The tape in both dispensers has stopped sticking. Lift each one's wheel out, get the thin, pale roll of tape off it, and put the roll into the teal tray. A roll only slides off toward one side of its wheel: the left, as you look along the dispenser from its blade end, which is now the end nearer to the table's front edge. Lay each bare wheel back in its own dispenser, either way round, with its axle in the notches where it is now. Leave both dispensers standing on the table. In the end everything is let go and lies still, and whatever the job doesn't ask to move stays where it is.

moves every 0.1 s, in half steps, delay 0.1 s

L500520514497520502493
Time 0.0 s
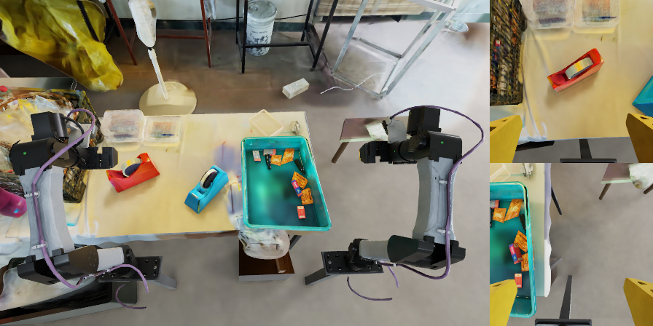C560 R614674359499589545600500504093 L391673352497587549600501504093

L501540529492542503493
L498574553486574505483
L501596573485600506487
L505606583487618506481
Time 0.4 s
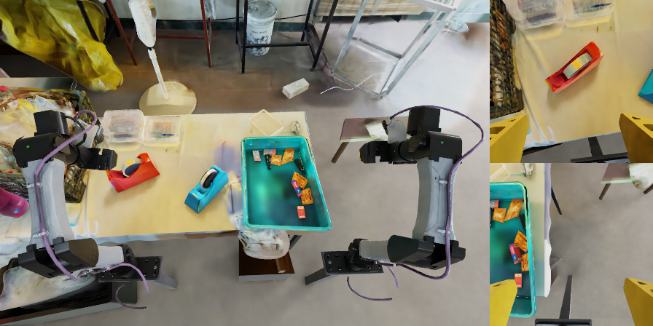C560 R614674359499589545600500504093 L390681356505590543599502485077

L510606583489630505487
L513604577493624505483
L514598571497618502490
L517576544503584500494
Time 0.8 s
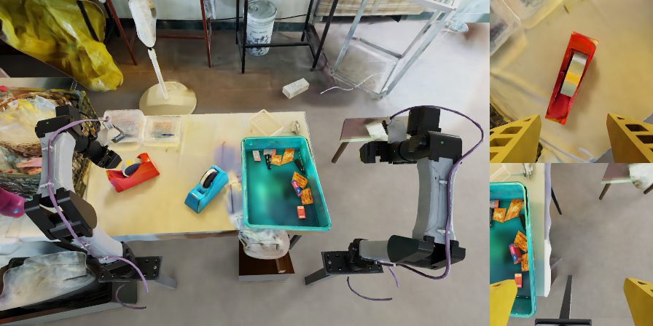C560 R614674359499589545600500504093 L389704370524595520571497429052

L521556527506556498500
L523524511508532497500
L521512502504518495500
L519504499503510493500
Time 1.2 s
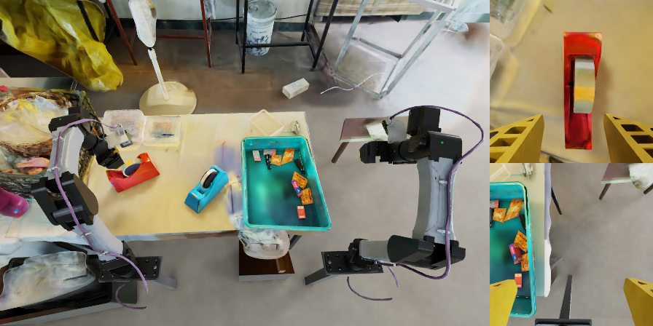C560 R614674359499589545600500504093 L389710374525595517554501416051

L517504496500508493500
L518502494497506492500
L518500494497506492500
L517500493497504492500
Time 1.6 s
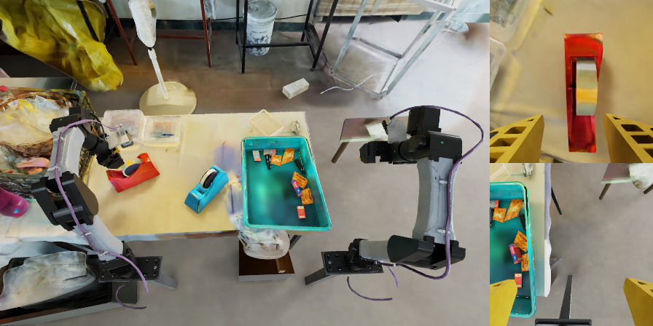C560 R614674359499589545600500504093 L389711375526595518553502415051

L511500492495502493500
L509502491495500496500
L506502491
L504502492
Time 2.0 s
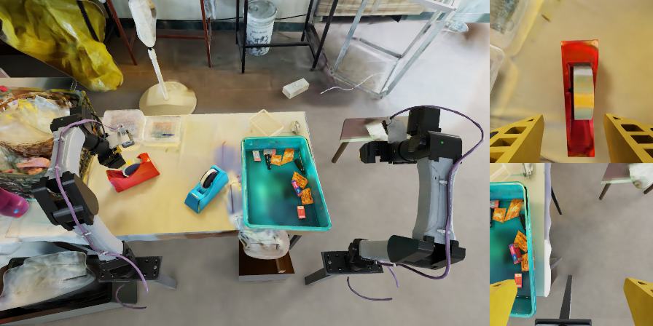C560 R614674359499589545600500504093 L391710375528594518552501414051

L501502494
L499502496
hold
hold
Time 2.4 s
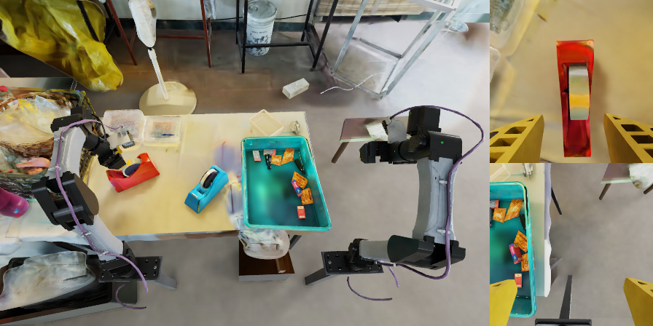C560 R614674359499589545600500504093 L391711374529594516551499414051

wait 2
L502518499
L504534499
L509554499500500500493
L510558507507500503493
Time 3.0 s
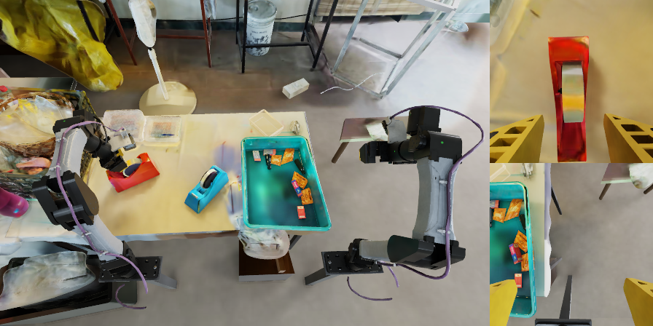C560 R614674359499589545600500504093 L393716371530595512551494414048

L506548515512498503494
L502536520515498504500
L498512521515498504500
L498496521515498504500
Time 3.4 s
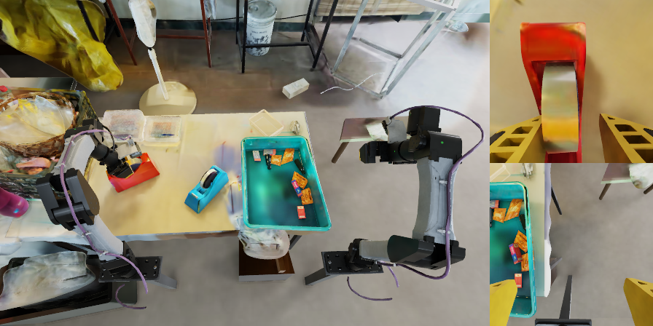C560 R614674359499589545600500504093 L394724370531595510551493414043

L497488520513500505500
L497488517512500503500
L498488514512500503500
L498488514512500503500
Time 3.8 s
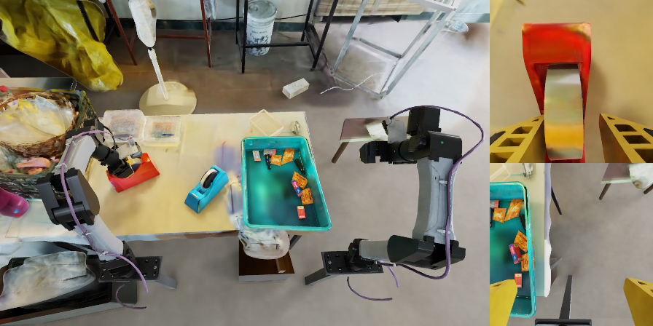C560 R614674359499589545600500504093 L394725372530595512551495414043

L498488511510498503500
L499484508508498501500
L499484506507500503500
L500488503
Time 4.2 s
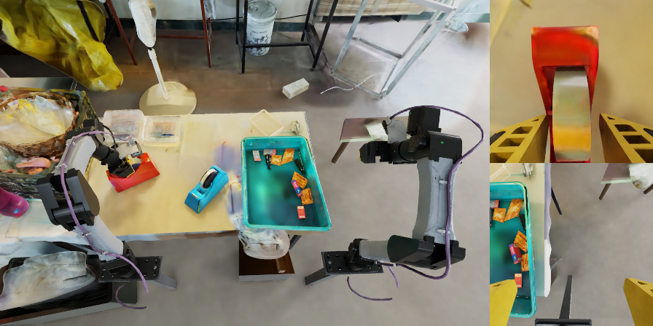C560 R614674359499589545600500504093 L394724373529594515551498414043

L500496500
hold
hold
hold
L499502498497500500467
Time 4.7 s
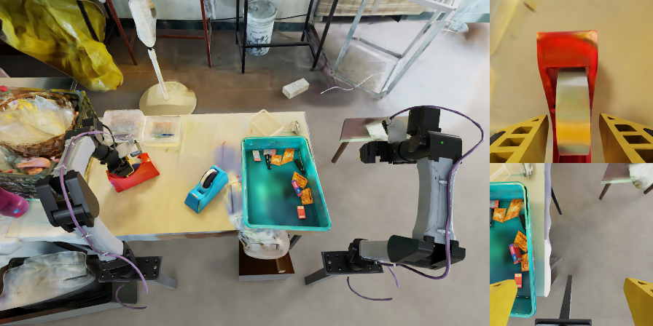C560 R614674359499589545600500504093 L394723373529594517551500414043

L499502498497500500467
L500502497499500498482
L500502497497500500488
L500502497497500500488
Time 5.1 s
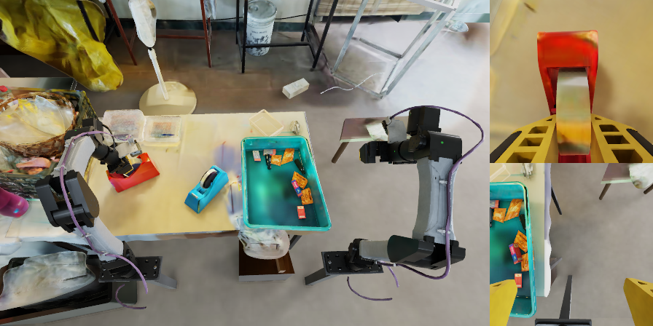C560 R614674359499589545600500504093 L394723373529594517551500414022

L500502497497500500488
L500478497
L500452497
R472504498501502512495 L500416497
R443510496502504523495 L500392497
R391518492505506548488 L515384490498498497490
R351512491510510566490 L528388485498498494490
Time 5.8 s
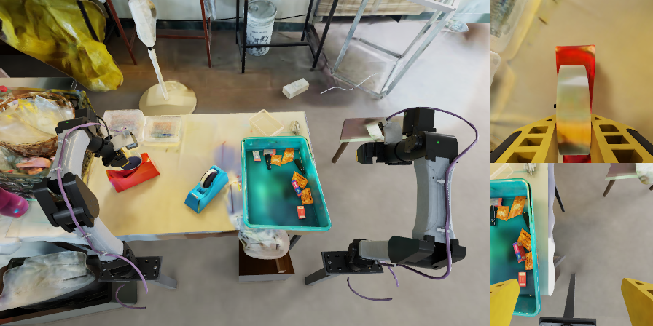C560 R609677359494590543600504504087 L393710375528594519551502414022

R323506489515514583485 L583422478503492483490
R310500495516518592490 L631450470509488471490
R309498501515522597485 L668468466516484464490
R308490509514526603490 L675464483527478461490
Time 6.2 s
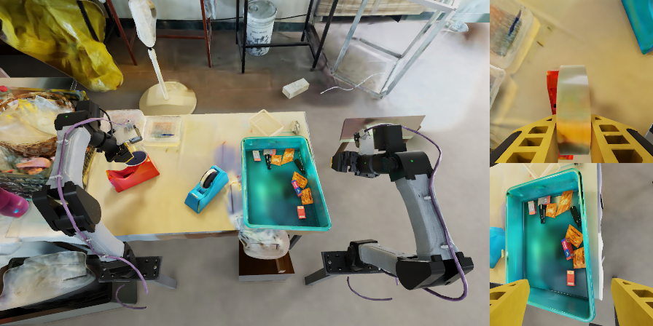C560 R579686353462581544591541501065 L410700369535592520552498415022

R307482515515526604485 L669458507538472461490
R306470521515528607490 L668458522540468459490
R308460527519530609485 L666458529540468457490
R311448531520534611490 L666454536542466455490
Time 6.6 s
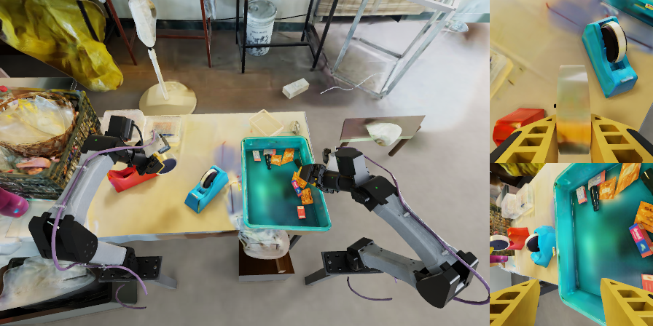C560 R548696349435561546567574496046 L439699362547582532557499418022

R316440535520536614485 L661450540545462456490
R315434536520536618490 L661442543546460455490
R332426546519532607491 L660432545550458452490
R343418553520528597500 L660424548551456451490
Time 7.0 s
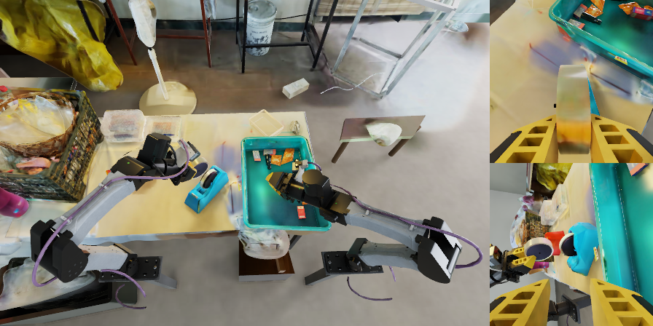C560 R520702350423535554537593492030 L467700359555571544563499422022

R385410555519524578500 L646424543547458452490
R426390555519520560500 L633434538540460457490
R465368544520516552500 L592450533530464466490
R483386527518510539500 L562456525524470475490
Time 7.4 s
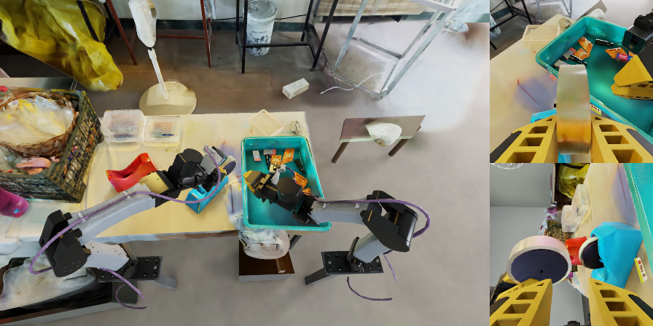C560 R506703355422519560518598492028 L488696357560557557569501427022

R493430517510506525500 L529452531519474479490
R497454512507506517500 L514452537519478482490
R495456511506506515500 L511456539517482483490
R495458511506504515500 L511458536516486484490
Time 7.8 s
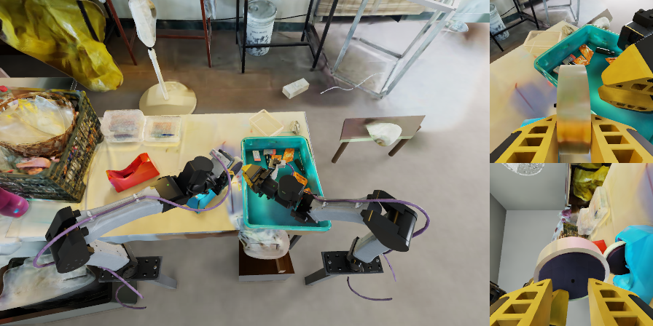C560 R505696357422511562510599496028 L492695356557553562573501432022

R494462509505504514500 L513460532516488484490
R495474506504502509500 L515460531516490484490
R498488504 L514460527514492485490
L512462521512494486490
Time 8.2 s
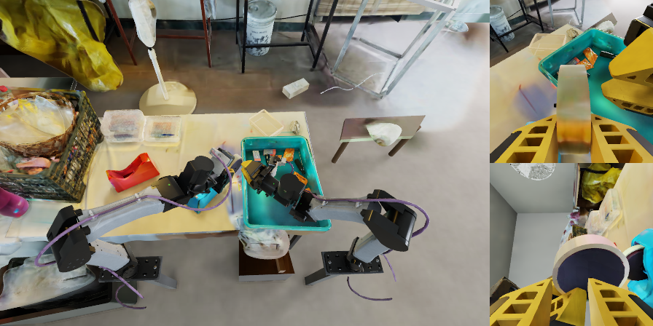C560 R504691358423504563504600498028 L492695358556551566576501435022

L510464515509498489490
L507472510507500490490
L505484504504500495490
hold
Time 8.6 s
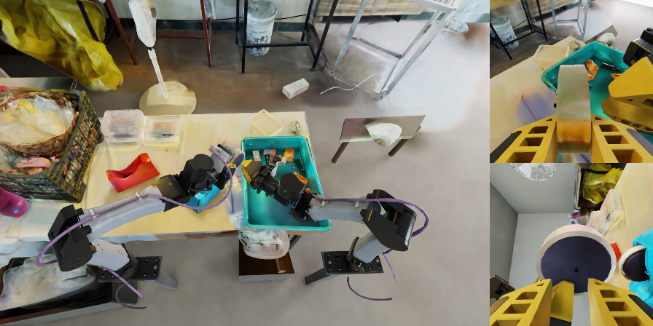C560 R504691358423504564504600498028 L494690360557545569577500436022

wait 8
L499504498
L499504498
L499504498
L499504498
L499504498
R487504506 L496504498
R476506515 L495504496
R468508520 L495504496
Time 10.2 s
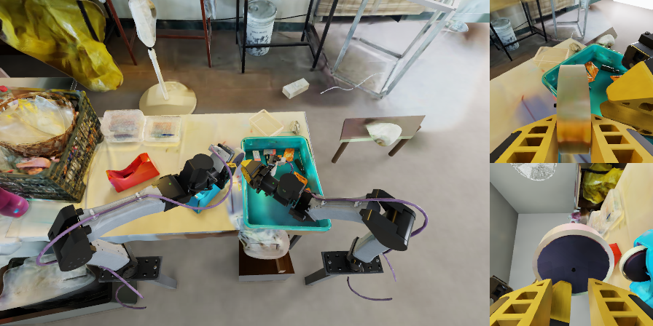C560 R502691359423504564503600498028 L494690361557544569577500436022

R469510522 L495502496
R482506513 L495502496
R492502506 L497502495
L501500494
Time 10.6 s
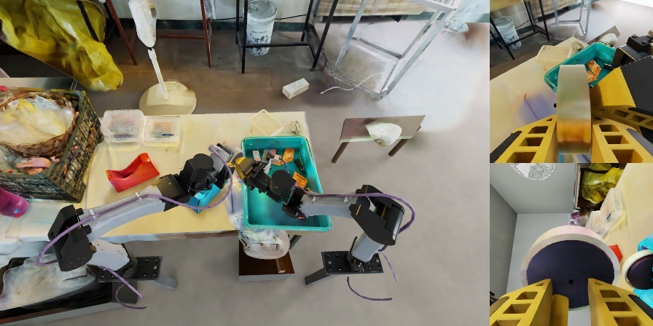C560 R498692362423504564504600498028 L493690361556545570578501437022

L503500493
L503500493
L501500494
L501500494
L501500494
L501500494
L501500494
L501500494
L501498494
L502498496
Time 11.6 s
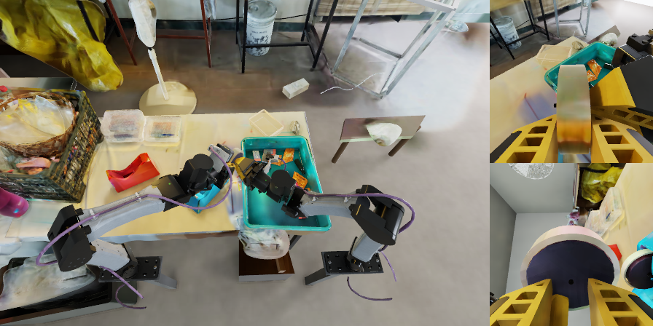C560 R498692361423505563504600498028 L493691361555545570578501438022

L502498496
L503498498
L503498498
L503498498
L503498498
L503498498
L503498498
L503498498
L503498498
L503498498
L503498498
L503498498
R500498500500500500472 L503498498
R500500500500500500472 L503498498
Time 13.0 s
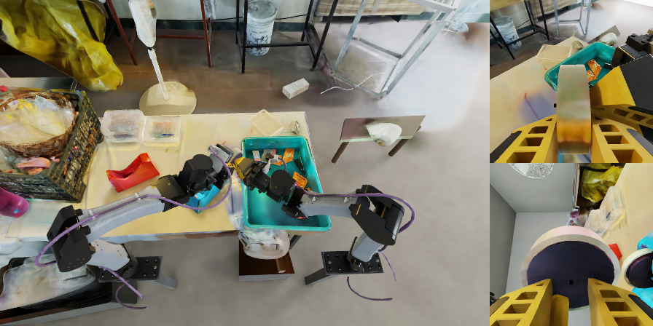C560 R498692361422505563504600498019 L493691361556545570578501438022

R500502500500500500489 L503498498
L503500498
L503502498
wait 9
L500500500500502500514
